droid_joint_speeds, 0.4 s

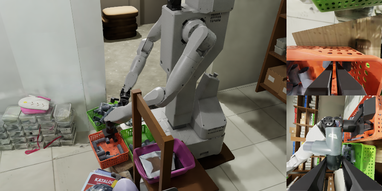R joints -14 -44 64 80 -105 -17 39, 430 -63 224, 36 93 -8, 10 -13 -99, 38. L joints 39 11 -78 -39 2 24 39, 562 12 41, 4 -21 -98, -99 -15 0, 7. Torso joints -533. Base. Camera 792 1455 1411, -27 -78 -56, -95 32 0

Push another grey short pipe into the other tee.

[0.00, 0.00, 0.00, 0.00, 0.00, 0.00, 0.00, 1.00, 0.02, 0.13, 0.01, -0.20, 0.00, 0.09, 0.04, 0.51, 0.000, 0.000, 0.000, 0.000]
